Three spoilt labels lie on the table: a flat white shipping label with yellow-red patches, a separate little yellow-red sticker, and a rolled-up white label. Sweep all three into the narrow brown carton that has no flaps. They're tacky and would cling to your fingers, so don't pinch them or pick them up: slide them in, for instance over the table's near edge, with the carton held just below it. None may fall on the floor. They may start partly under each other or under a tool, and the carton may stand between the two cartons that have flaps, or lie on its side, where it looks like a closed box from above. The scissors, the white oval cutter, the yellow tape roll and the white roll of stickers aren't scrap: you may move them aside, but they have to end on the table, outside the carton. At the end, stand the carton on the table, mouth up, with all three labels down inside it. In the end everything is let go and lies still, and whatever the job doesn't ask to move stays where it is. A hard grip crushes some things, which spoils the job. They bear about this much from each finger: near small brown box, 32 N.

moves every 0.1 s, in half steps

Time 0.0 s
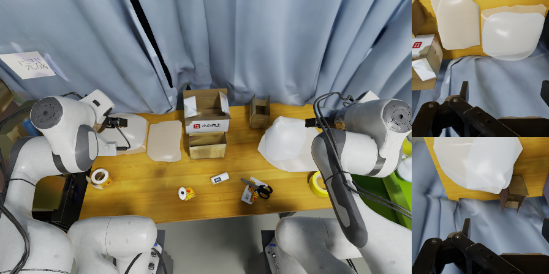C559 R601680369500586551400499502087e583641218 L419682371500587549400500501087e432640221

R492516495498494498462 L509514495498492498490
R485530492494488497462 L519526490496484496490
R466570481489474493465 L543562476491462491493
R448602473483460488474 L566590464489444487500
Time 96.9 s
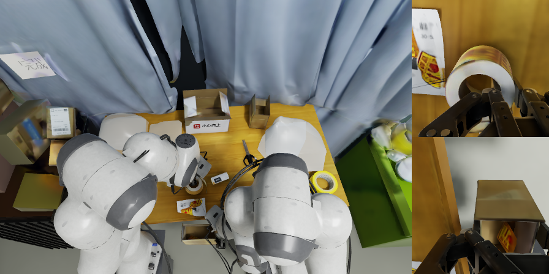C559 R513790300485598508499508400066e540627285 L487773356502600500484501599019e452617295

L499498506
L497500506
hold
hold
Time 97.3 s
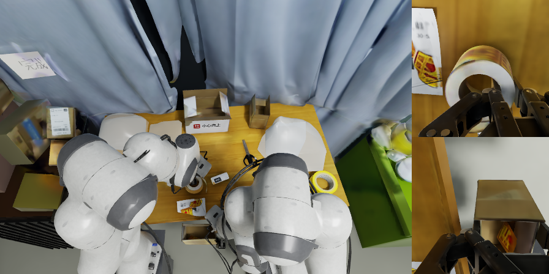C559 R513790300485598508499508400066e540627285 L487772357502600501485499599019e453617295

hold
hold
L498500496
hold
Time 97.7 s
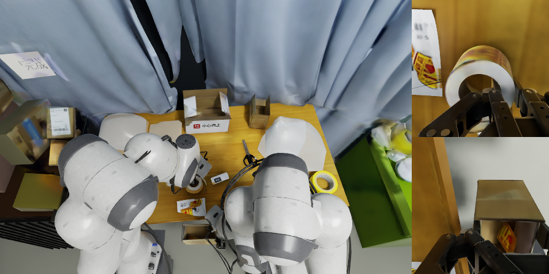C559 R513790300485598508499508400066e540627285 L486773357502600502486499599019e453617295

hold
hold
hold
Le496500502
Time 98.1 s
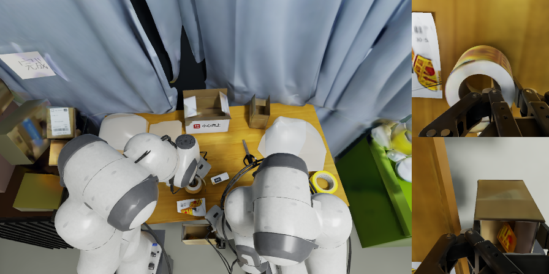C559 R513790300485598508499508400066e540627285 L486773357502600502486499599019e453617295

L504498498e494498501
L502496498e494498499
L502494500e492498499
L502494500e490498497
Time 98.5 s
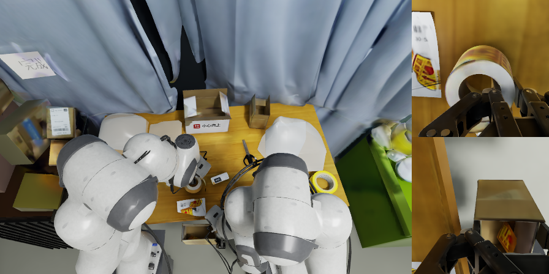C559 R513790300485598508499508400066e540627285 L486772357502600502486498599019e453616294

L500492500500498498490e488496497
L500492500e486496497
L500490500e486496497
L500490498500498500490e484496496
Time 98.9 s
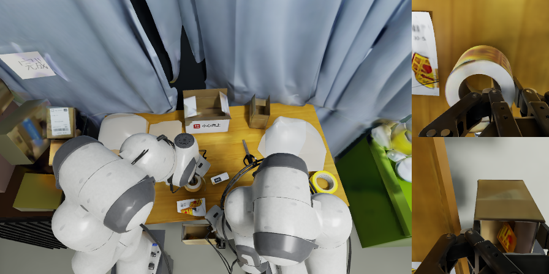C559 R513790300485598508499508400066e540627285 L486771358502600503485497599019e451616294

L498492498e484496496
L498492496e484496496
L497494494e484496496
L497494494e484496496
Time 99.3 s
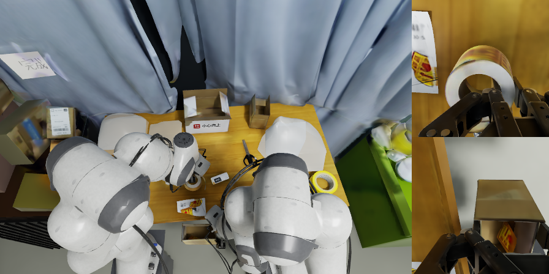C559 R513790300485598508499508400066e540627285 L486769359503600504485496599019e449615293

L495494491e486496497
L495496489e486498499
L493498489e486498499
L493498487496498504490e486498499
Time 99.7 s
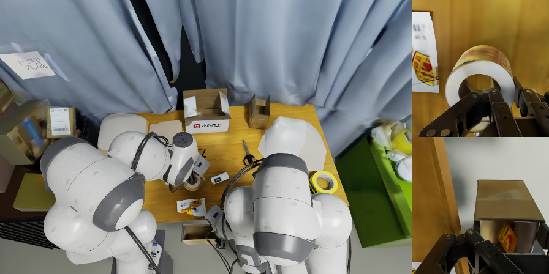C559 R513790300485598508499508400066e540627285 L485768358503600504484496599019e446615294

L491500487494498503490e488498501
L489500485494498503490e488498501
L487502485493500505490e488498501
L488502483493500505490e490498501
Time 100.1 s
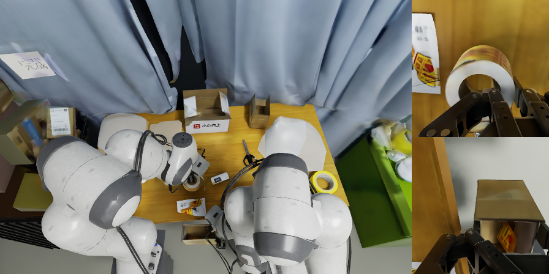C559 R513790300485598508499508400066e540627285 L485769358503600504484497599019e445615294

L488502483493500505490e490498499
L488502483493498505490e492498499
L488502483493498505490e492498497
L487502485493498505490e492498497
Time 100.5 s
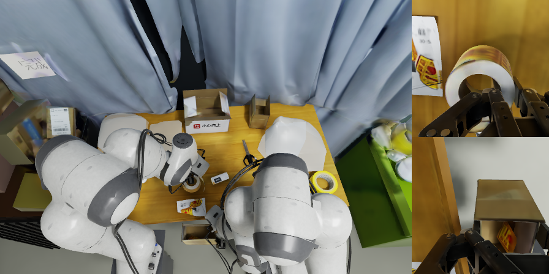C559 R513790300485598508499508400066e540627285 L484769357502600503484497599019e444615295

L489500485494500503490e494498497
L489500487494500503490e494498495
L489498489494500503490e494498495
L491498489494500503490
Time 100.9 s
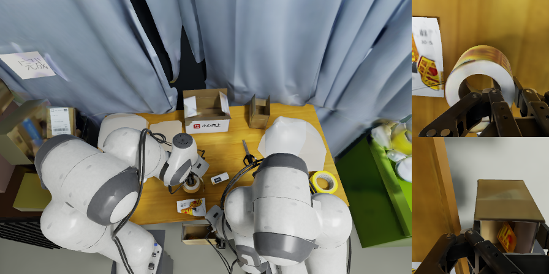C559 R513790300485598508499508400066e540627285 L484770356501600502484498599019e443615296

L491498489496500504490
L493496493
L496496498
L498494500
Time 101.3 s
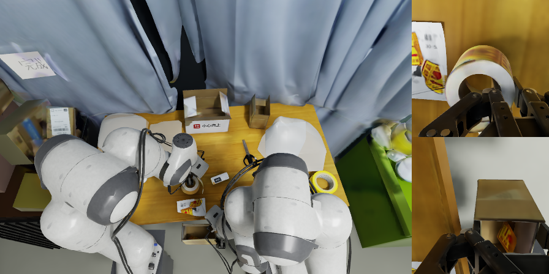C559 R513790300485598508499508400066e540627285 L483770355500600500484500599019e443615296

L500494502
L502494502
L502494502
L500496500
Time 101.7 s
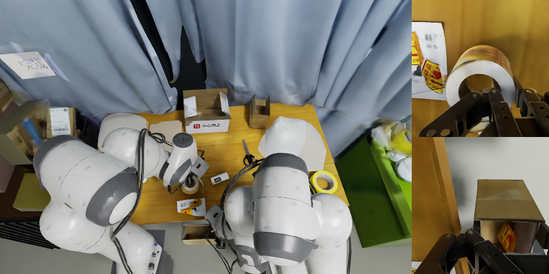C559 R513790300485598508499508400066e540627285 L483770355500600500484500599019e443615295

hold
hold
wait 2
R496502502 L500510496
R494504501 L501520494
